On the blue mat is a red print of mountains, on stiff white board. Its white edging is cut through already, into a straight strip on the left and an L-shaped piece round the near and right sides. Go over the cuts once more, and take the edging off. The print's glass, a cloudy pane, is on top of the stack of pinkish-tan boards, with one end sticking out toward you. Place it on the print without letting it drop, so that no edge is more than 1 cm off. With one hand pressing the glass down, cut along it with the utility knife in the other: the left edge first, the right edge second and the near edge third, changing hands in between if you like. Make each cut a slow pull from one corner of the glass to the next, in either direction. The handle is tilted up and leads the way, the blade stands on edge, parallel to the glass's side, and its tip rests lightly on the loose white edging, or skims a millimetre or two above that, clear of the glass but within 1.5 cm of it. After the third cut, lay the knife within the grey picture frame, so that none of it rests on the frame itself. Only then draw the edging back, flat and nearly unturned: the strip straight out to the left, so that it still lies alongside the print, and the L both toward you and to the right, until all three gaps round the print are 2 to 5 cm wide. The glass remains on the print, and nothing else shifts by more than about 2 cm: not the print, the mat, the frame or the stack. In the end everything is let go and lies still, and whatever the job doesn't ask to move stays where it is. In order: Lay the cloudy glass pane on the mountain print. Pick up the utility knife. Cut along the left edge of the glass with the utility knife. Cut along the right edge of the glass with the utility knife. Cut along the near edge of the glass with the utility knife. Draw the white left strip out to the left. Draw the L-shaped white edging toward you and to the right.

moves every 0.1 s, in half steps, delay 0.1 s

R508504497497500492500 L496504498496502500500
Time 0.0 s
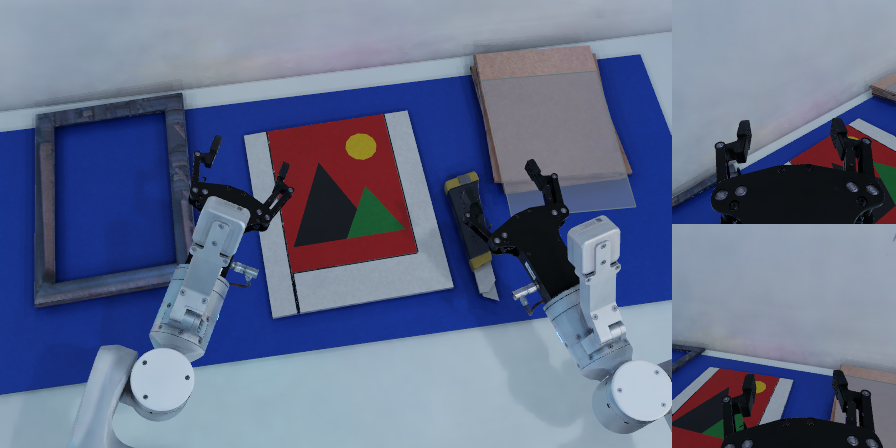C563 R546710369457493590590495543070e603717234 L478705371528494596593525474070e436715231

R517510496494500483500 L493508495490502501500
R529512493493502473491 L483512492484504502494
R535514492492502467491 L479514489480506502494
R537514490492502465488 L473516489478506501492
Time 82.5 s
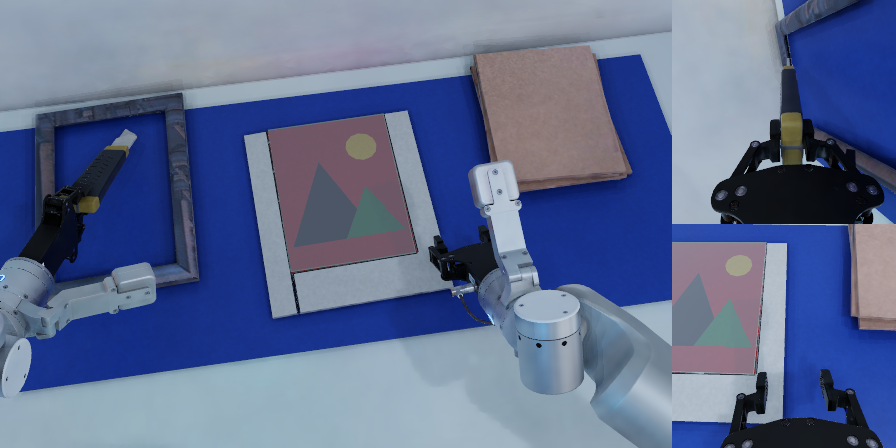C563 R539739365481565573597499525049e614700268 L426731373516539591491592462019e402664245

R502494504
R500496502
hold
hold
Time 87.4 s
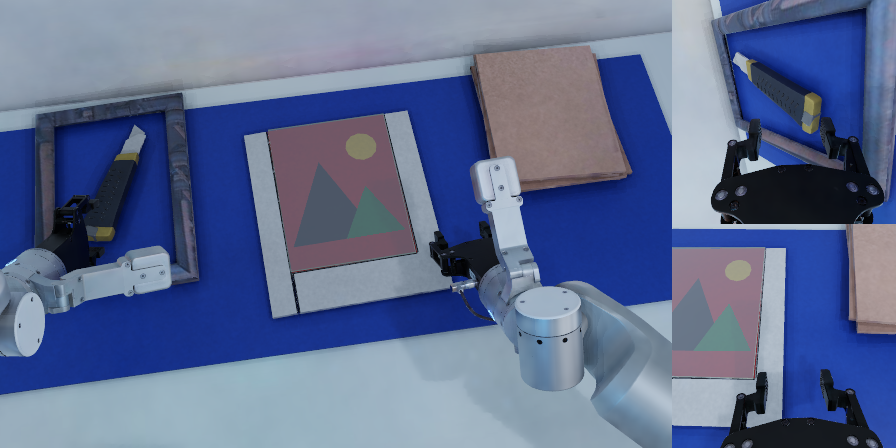C563 R539738366481565574597500525049e613700269 L430737364510568573509572432052e402660246

R491498525498500500500 L571510464498462468500
R493500523 L573510464498462466500
R493500521 L574510466500462466500
R494502517498500498500 L576510467500462466500
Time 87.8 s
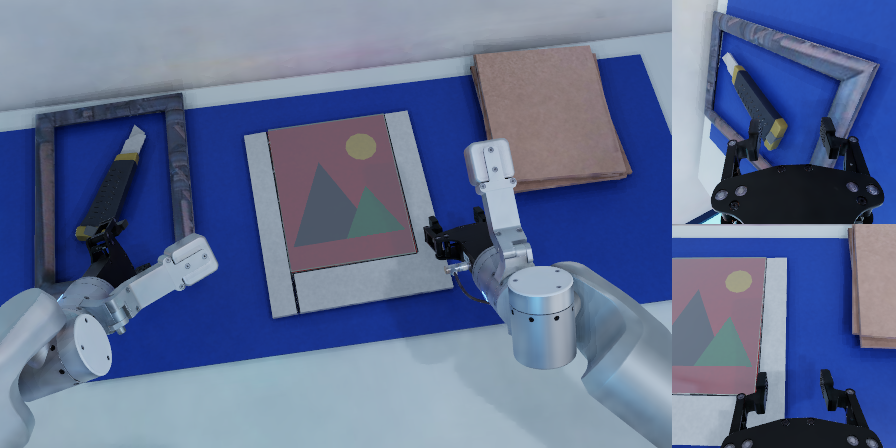C563 R537737371481565574597500525049e611700272 L442738358503566575545566440052e402664244

R494504515 L577510465498462466500
R494504515 L575510464498462466500
R494506515 L574510466500462466500
R494504515 L575512464500462466500
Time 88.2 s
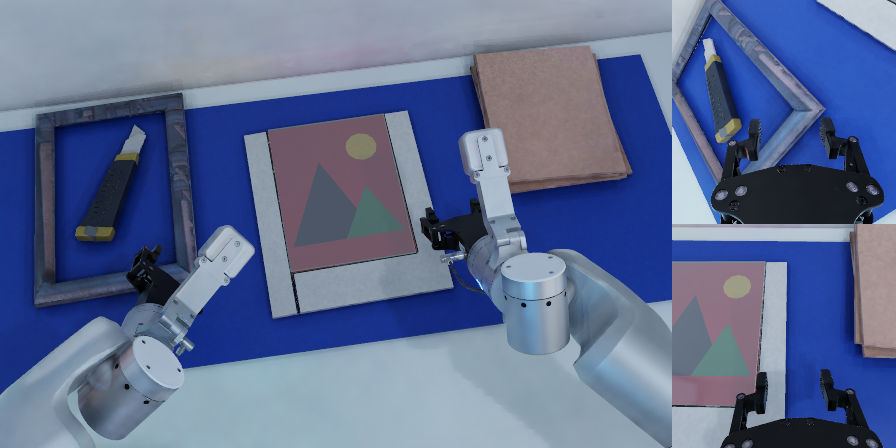C563 R536738374482566573597500525049e608699274 L455739352497566575575552458052e405674245

R494504513498502500500 L575512464498462464500e540582499
R496504514 L575510464498462464500e547584497
R495506511 L573512464498460464500
R497508508 L566516467498460466500
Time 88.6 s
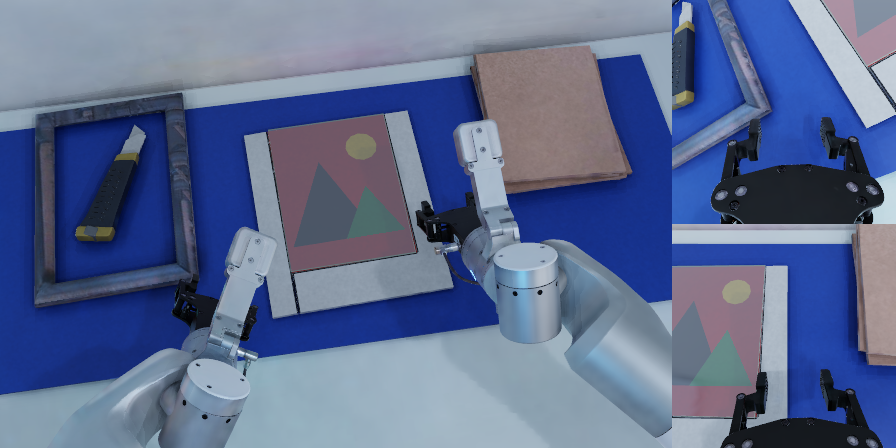C563 R535739376482566573597500524049e606699276 L468740345491567574593531483052e413689246

R498512504 L560518471498462466500
R498512502 L545524477500466470500
R500512502 L532530482499468472500
R498508500 L515534490496474479500
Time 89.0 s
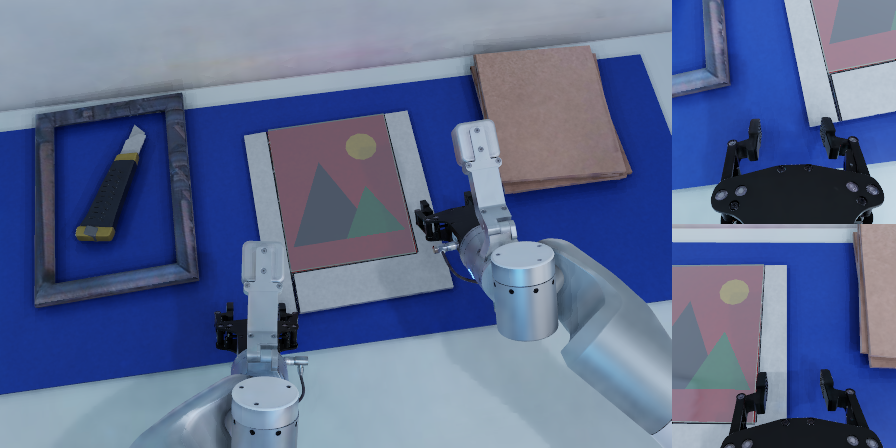C563 R535741377483566573597500524049e606699276 L479743340488569571599509508052e422700246

R500504500 L507534495496482483500
L500520498499490492500e516520486
L500510496e510514487
L502506496
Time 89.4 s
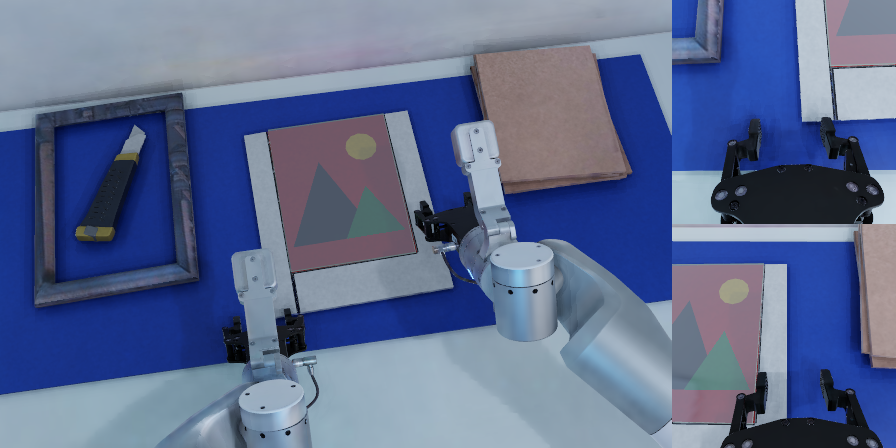C563 R535741377482566573597500524049e605699276 L480748340486571569598500519052e426704244

L500504498
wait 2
L498510500
L498516502
L500520504
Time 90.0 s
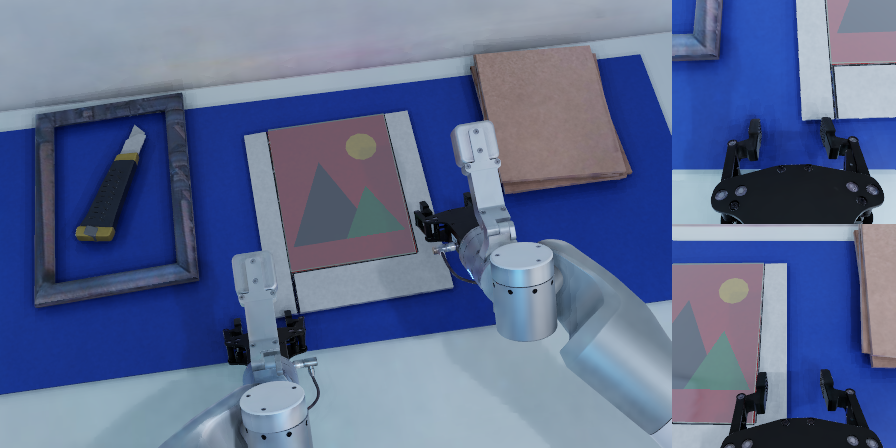C563 R535741377483566573597500524049e605699276 L480749340486571569598500519052e427705244

L500520504
L499512510
L498506514
L498504516e512508501
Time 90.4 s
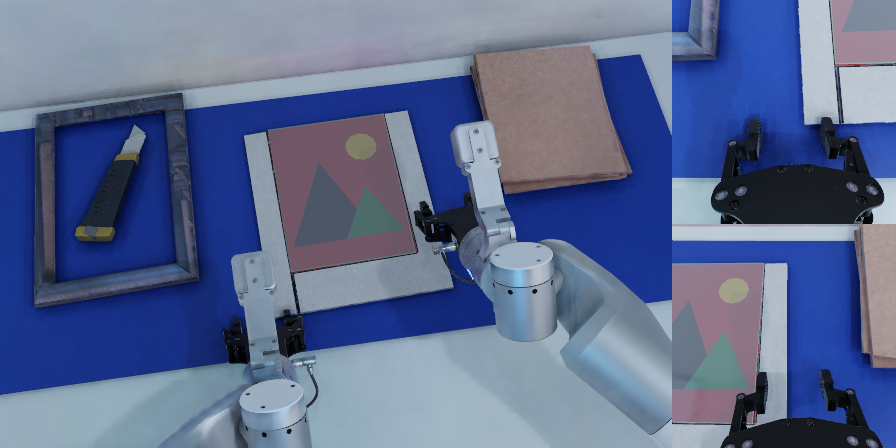C563 R535741377483566573597500524049e605699276 L479751341486571569598500519053e428705244

L496504518e512508501
L496504514
L497504512
L503504506
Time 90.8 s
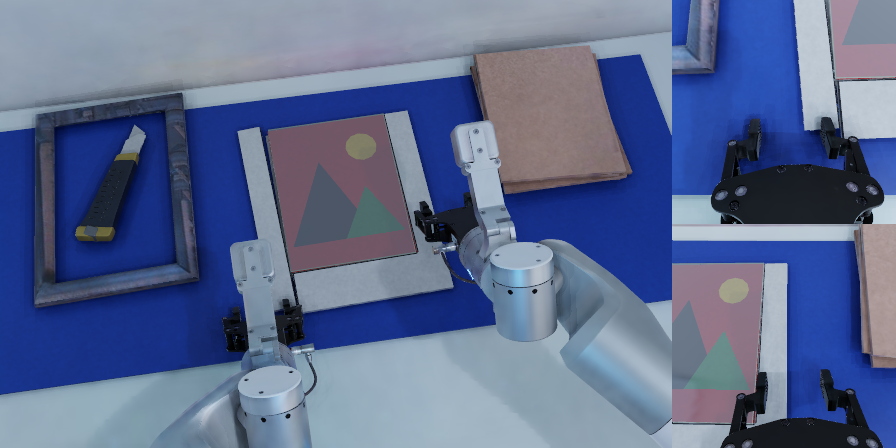C563 R535741377483566573597500524049e605699276 L479751345486571569598500519053e429706245

L508504501
L514504498
L516504498
L518504500
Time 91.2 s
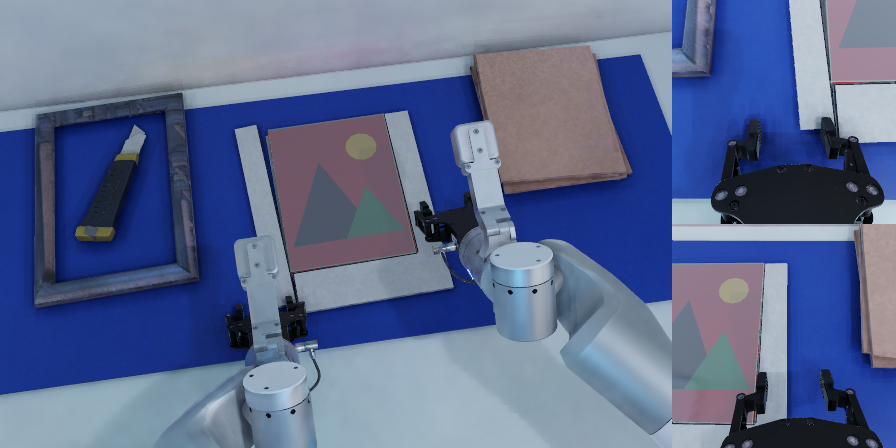C563 R535741377483566573597500524049e605699276 L480751345486571569598500520053e431707245

L518504502e522514499
L518504502498500498508e525516497
L518506500498500498508
L510506499498500500505
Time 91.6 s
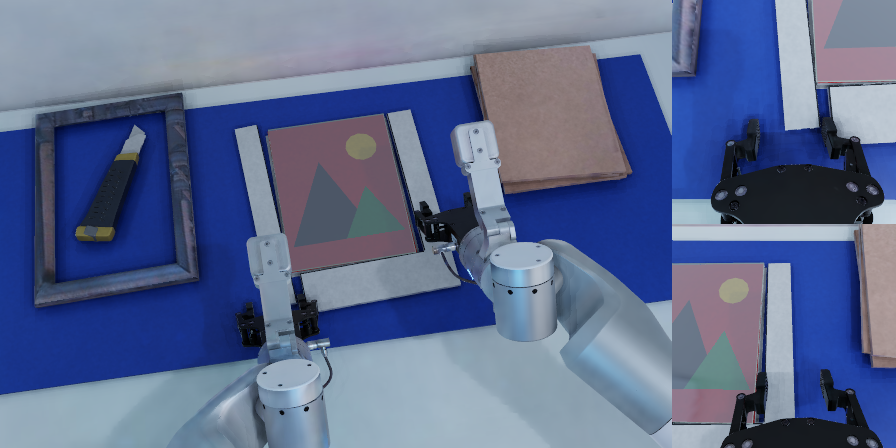C563 R535741377483566573597500524049e605699276 L483751346486571569598500519057e434709246

L510506499498500500505
L514504500498500500505
L516504500498502500506
L516504500
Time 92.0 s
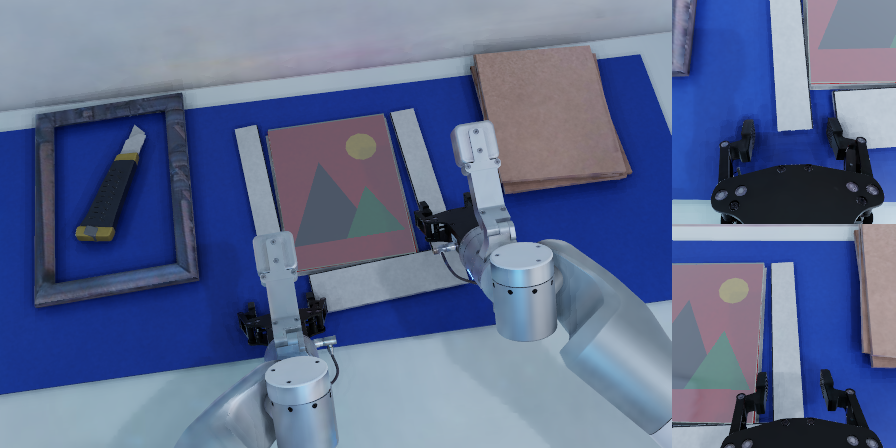C563 R535741377483566573597500524049e605699276 L485751346486571569598500520064e436710246

L510504499e515510494
L506504499e513510491
L502504498
L502504498
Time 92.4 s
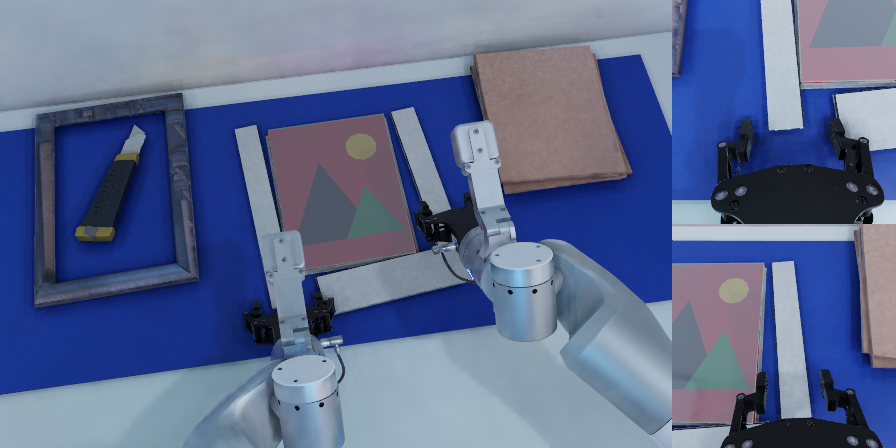C563 R535741377483566573597500524049e605699276 L487751347486571569598500519067e438711246

L502504498
L502504498
L502504498
L500504498
R500508498498498500500 L500502500
R500516496498496498500 L500498502500498500500
R502524496 L497496506502496500500
R504530496500496498500 L495494511504496500500
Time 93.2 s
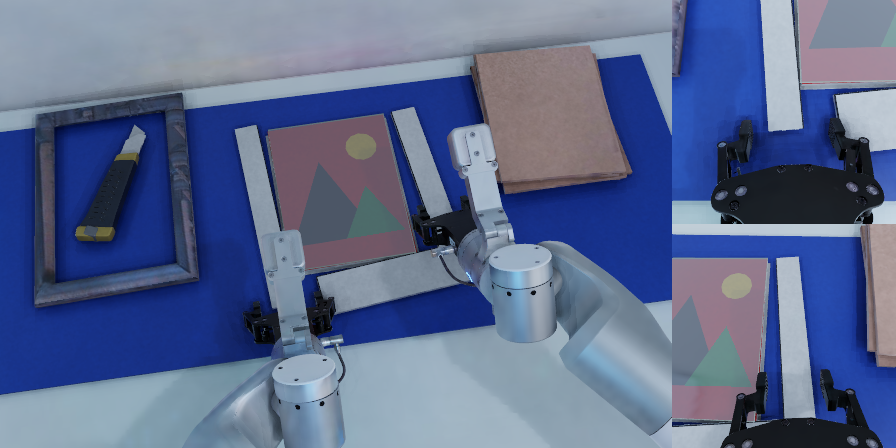C563 R534743377481567572597499525049e605699276 L487751347486571569598500520067e439711246

R504532496 L492494515506496501495
R506532497 L492496519506494501495e519512494
R504524498 L494496517506494503490e525514493
R504520498 L497500512504496500492
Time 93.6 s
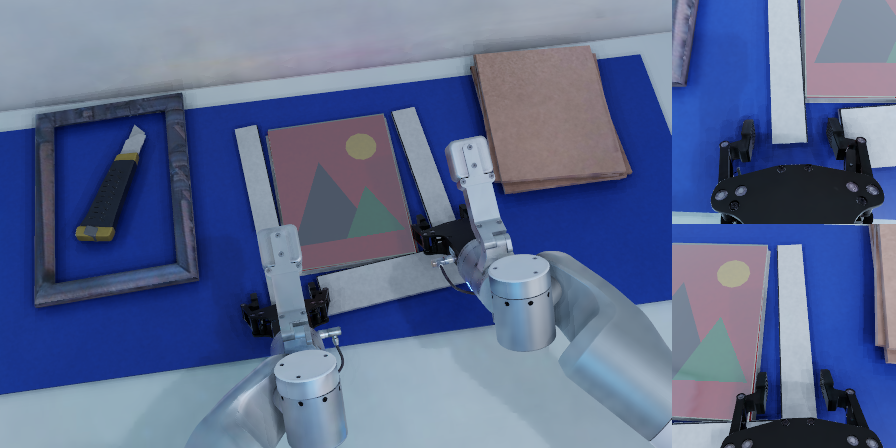C563 R535749377481567572596499527049e606699275 L485751350483568571597500524061e441712246

R500514498 L497502508502498500495
R500510498 L497502506
R500506498498500502495 L498502504500498500495
R500502500498500500495 L498502502500498500495e509506493
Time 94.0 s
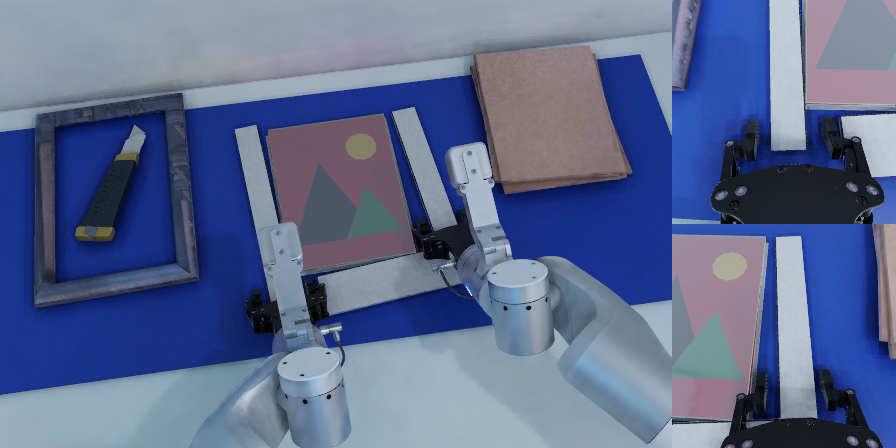C563 R535751376481567572596499527048e606700275 L485751351482568571597500524056e443713246

R502502500500500500490 L498502500500500500490e507506493
R502498502500500500490 L500502498500500500490
R502498500500500500490 L500502498500500500490
R502500500500500500490 L500502498500500500490
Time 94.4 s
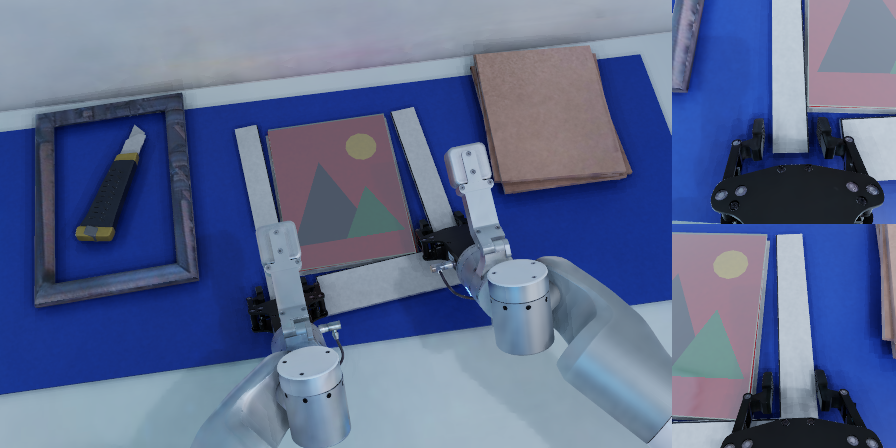C563 R535751376480568571596499527036e606700275 L485751351481567572597500525043e444714245

R502500500500500500490 L502502498500500500490
R502500500500500500490 L502502498500500500490
R502500500500500500495 L502502498500500500490
R500500500500500500495 L502502498500500500490
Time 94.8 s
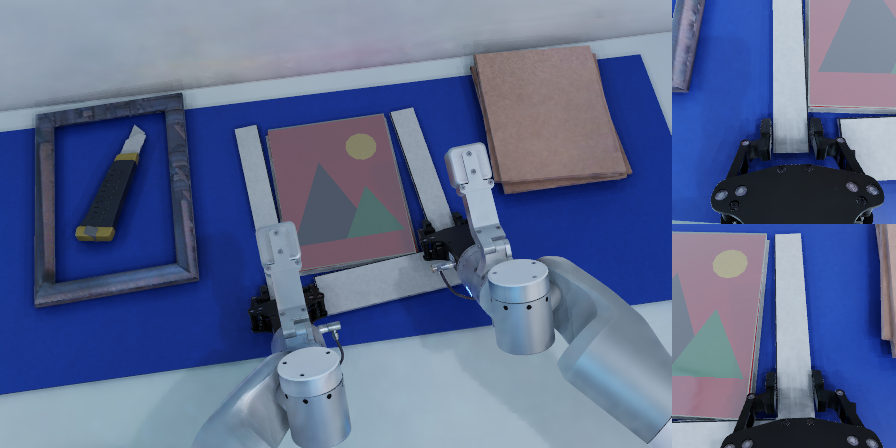C563 R535751376480568571596499527033e606700275 L484751351481567572597500525032e444714245

R500500500500500500495 L502500498498500500490
R500500500500500500505 L502500498498500500495
L500500500500502500495
R503500494 L496500498500502500495
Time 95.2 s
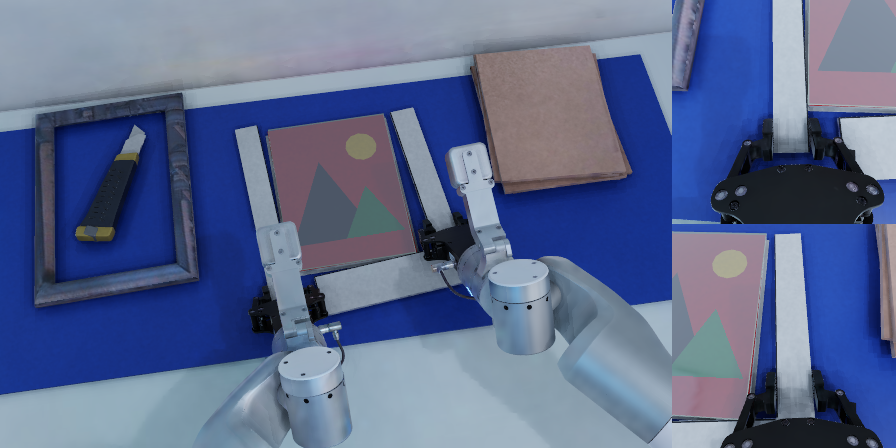C563 R535751376480568571596499527033e606700275 L485751351482567572597500525031e443714245

R505500491500502500500 L491500495500502500505
R510500483500504500500 L483500490
R511500479500506500500 L475500487500502500500
R511500477 L473500487e487504472
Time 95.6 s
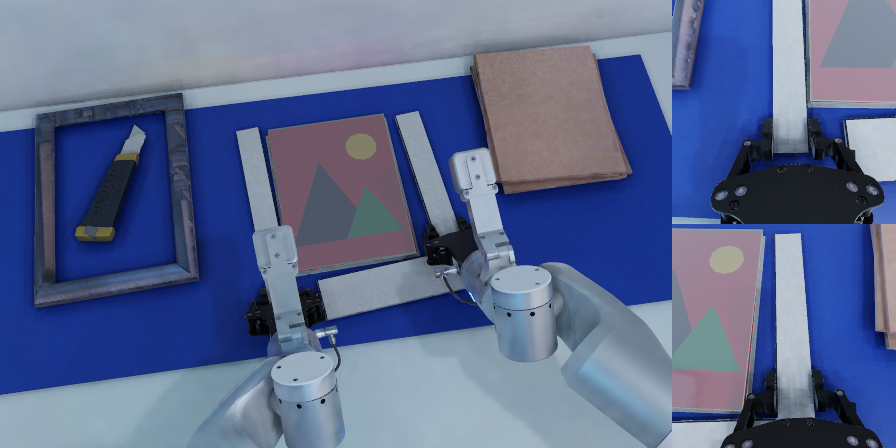C563 R537751374482568571597499526033e607700273 L484751350483567572597499523031e442713243

R507500479500504502500 L473502489500502502500e491506471
R506500487 L483502492
R505500489500504500500 L483500494500502502500
R507500489 L481500492
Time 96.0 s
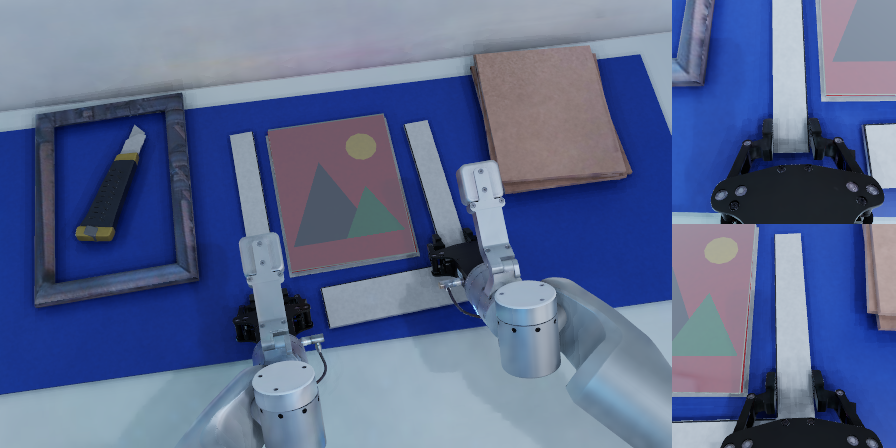C563 R538751371484568572597499523033e609702271 L481751348485567572598499521031e440714239

R506500487500504500500 L479500491
R503500490 L487500494e502506484
R503500490 L486500496500502500500e502506482
R505500489500502502500 L485502494
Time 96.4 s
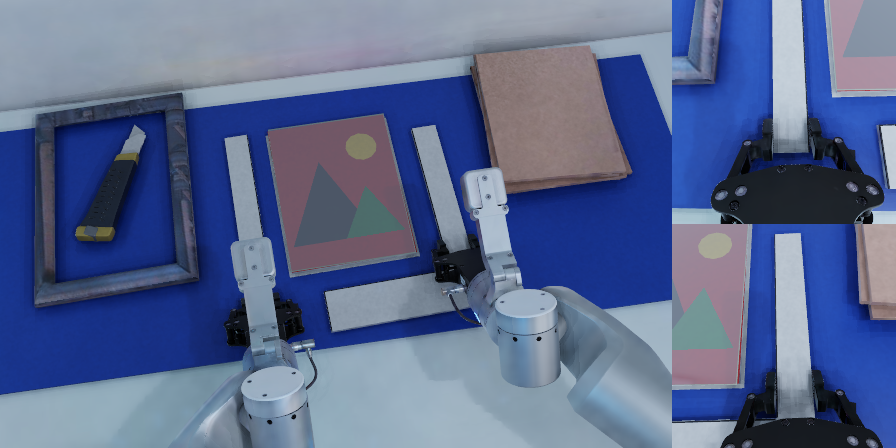C563 R539751368485568572598499521033e609702269 L478751347486567573598499520031e438714237

R505500491 L487500494
R500500496 L488500497
L492500499
L492500499
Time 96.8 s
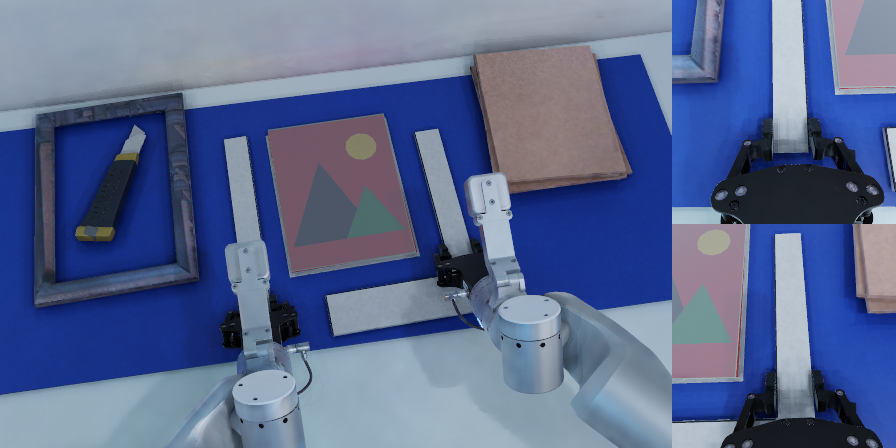C563 R540751367486568572598499520033e610702268 L478751346487567573598499519031e438714236

L492500499
L492500499
L494500499
L496500502
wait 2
R500500500500500500515 L498500500500500500518
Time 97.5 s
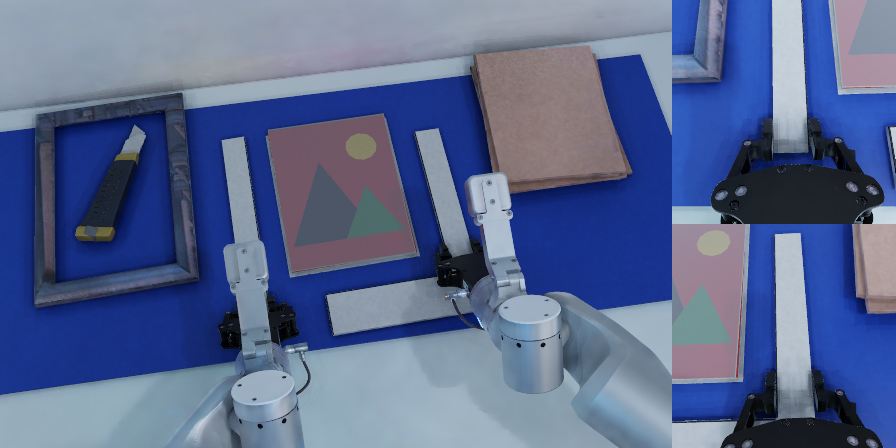C563 R540751367486568572598499520033e610702268 L477751346486567573598499519031e438714235

R500500500500500500515 L498500500500500500518
R500500500500500500512 L500502500500500500513
hold
hold
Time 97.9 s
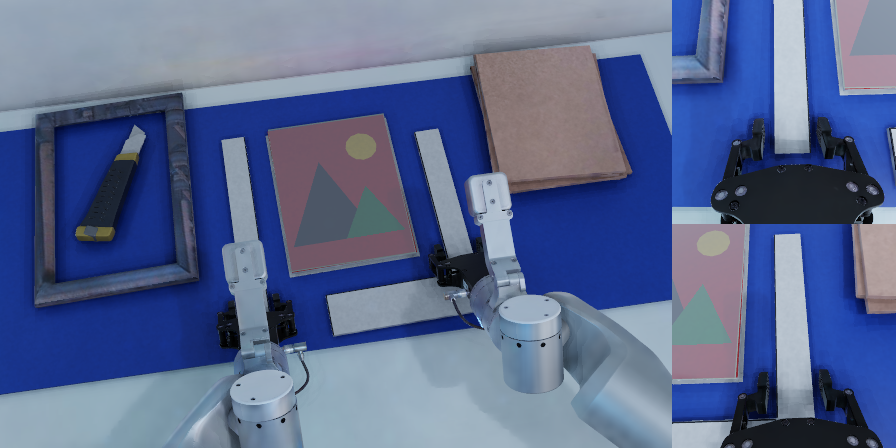C563 R540751367486568572598499520047e610702268 L477751346486567573598500519046e437714235

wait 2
R500490498 L500488498
R501478494 L503476494
R505462491502498500500 L501456492502506500500
R512454487504496500500 L499440494504510498500
